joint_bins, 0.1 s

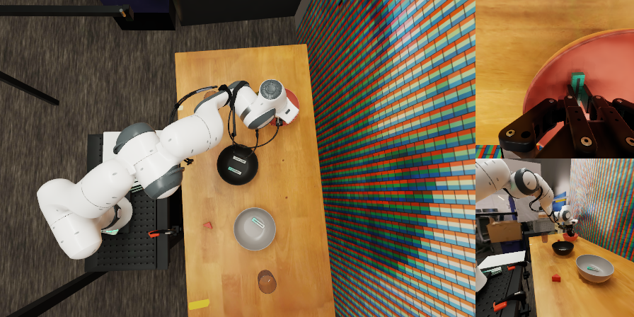R joints 32 58 0 -71 -9 140 34, 685 413 23, 21 2 -98, -9 100 0, 16. Camera 502 87 1246, 0 11 -99, 100 1 1

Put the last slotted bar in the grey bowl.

128 121 128 123 128 126 128 0
